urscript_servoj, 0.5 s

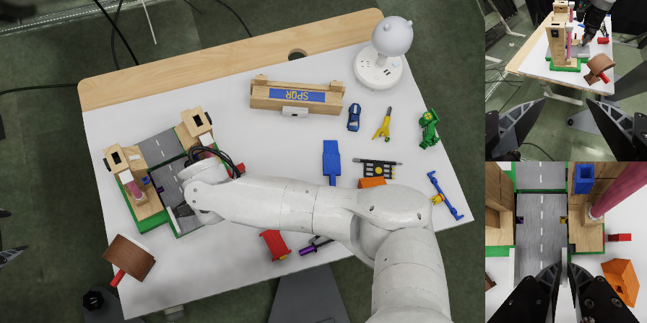R joints -46 -65 10 -82 113 34 -63, 383 -42 78, 18 3 -98, 18 -98 0, 8. L joints 73 -26 -65 -77 -16 3 -72, 390 327 222, 15 -61 -78, -97 -25 1, 69. Camera 83 -37 1230, 31 -8 -95, -26 -96 0
servoj([-0.8059, -1.1432, 0.1716, -1.4394, 1.9656, 0.6009, -1.1061]) # right
rq_move(230) # right
servoj([1.2819, -0.4538, -1.1422, -1.3525, -0.2844, 0.0444, -1.2581]) # left
rq_move(33) # left

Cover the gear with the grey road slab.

servoj([-0.8017, -1.1541, 0.1712, -1.4229, 1.9637, 0.6069, -1.0990]) # right
rq_move(255) # right
rq_move(31) # left
